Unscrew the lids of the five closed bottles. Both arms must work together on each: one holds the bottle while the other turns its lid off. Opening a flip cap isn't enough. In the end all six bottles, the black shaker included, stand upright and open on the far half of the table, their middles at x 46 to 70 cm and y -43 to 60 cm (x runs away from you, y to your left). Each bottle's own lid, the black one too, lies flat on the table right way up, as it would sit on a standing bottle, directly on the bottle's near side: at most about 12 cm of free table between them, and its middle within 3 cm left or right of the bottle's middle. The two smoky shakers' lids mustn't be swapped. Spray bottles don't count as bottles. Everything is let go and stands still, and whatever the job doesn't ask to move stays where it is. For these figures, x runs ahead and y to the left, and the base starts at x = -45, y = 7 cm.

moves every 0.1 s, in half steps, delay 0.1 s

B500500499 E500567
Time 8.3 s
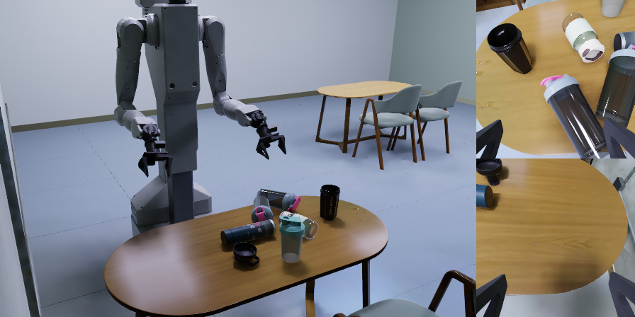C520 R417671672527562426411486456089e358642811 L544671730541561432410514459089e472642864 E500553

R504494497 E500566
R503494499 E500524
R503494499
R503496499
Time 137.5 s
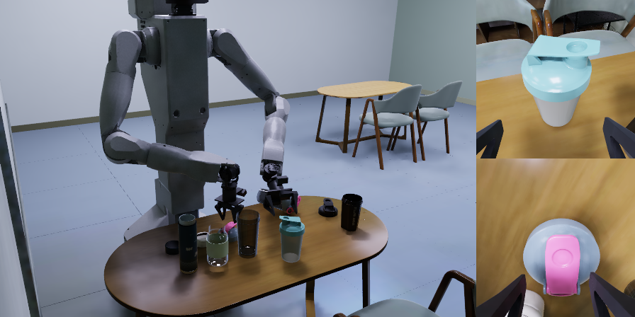C520 R490714655500600501584501446055e384636654 L545694631521541411403501477089e542630780 E500564

R503484495 L502504501
R496490503
R497494501
R497492496
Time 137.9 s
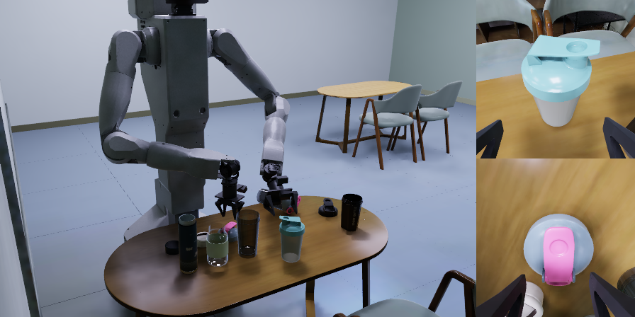C520 R490710654500600501584501446055e384636654 L545694631521541411403501477089e542630780 E500564

R499490497
R500492496
R501496494
R500500496
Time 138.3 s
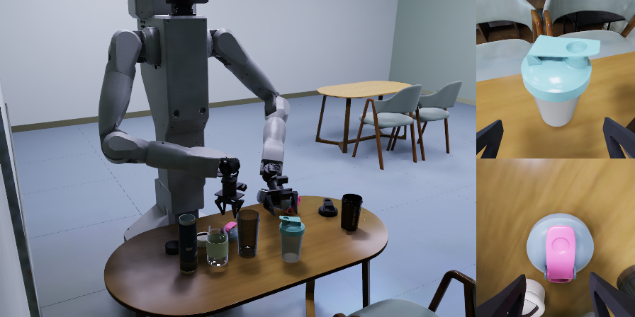C520 R490708654500600501584501446055e383635653 L545694631521541411403501478089e542630780 E500564

R500502496
R500502496
R500502496
R500502496
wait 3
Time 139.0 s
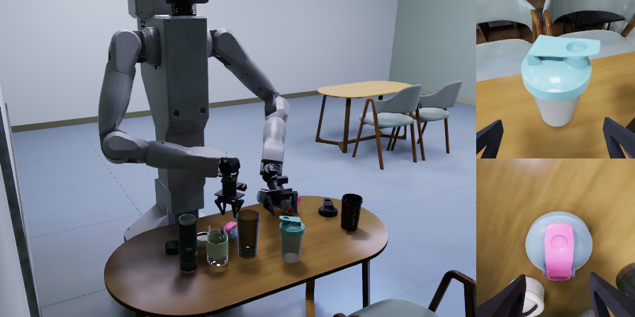C520 R490708654500600501584501446055e383635653 L545694631521541411403501478089e542630780 E500564

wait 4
L499510497496500498500
L501516494492500498500
R500504500500500500510 L500534487483498498500
R500504500500500500510 L498548478475498496500
R500504500500500500506 L494564472470498493500
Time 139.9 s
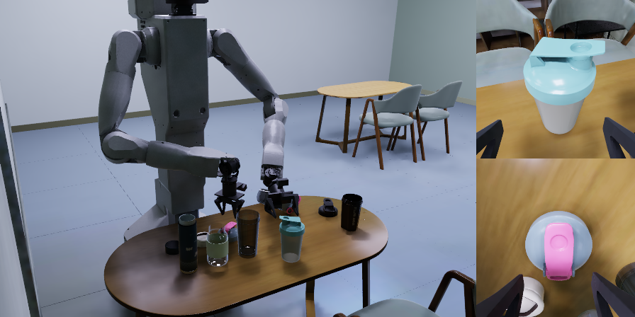C520 R490708654500600501584500446061e383635653 L546697630522532408403501477089e539632777 E500564

L492570468465500493500
L496564461467500494500
L499552454469498495500
L505532448477498497500
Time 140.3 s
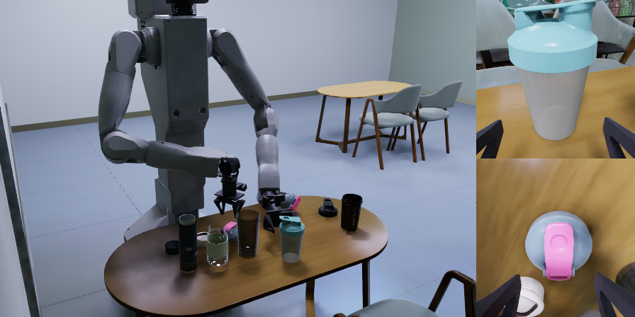C520 R490708654500600501584500446064e383635653 L545711626522510403403501477089e527641766 E500564

L505518444486498497500
L507504440494500499500e463514433
Re497510510 L513496441e470510441
Re497510510 L514500453
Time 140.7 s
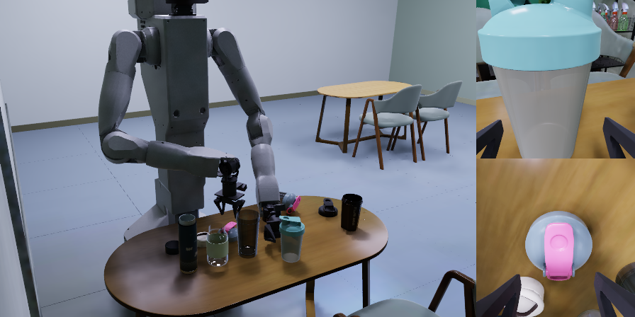C520 R490708653500600500584500446064e383635653 L546714616523500403403500477089e518644752 E500564

R500504504 L505504457
R498506508 L505502469
R498506504 L502498479
L501498489
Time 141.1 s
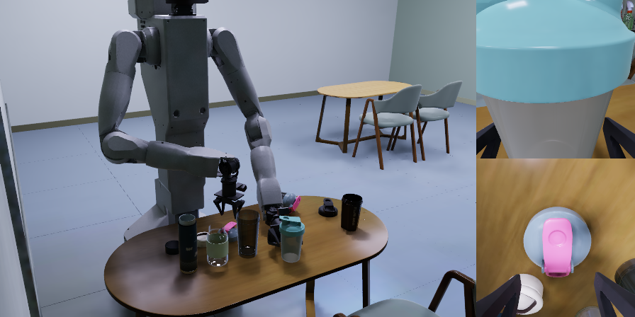C520 R490708653500600500584500446064e383636653 L548715610523501403403500477089e516644744 E500564

L503500495
R499498497499502497500 L504504497500498500460
R497494496497504496500 L501504498500500500460
R494486494496510491500 L499502497500500500460
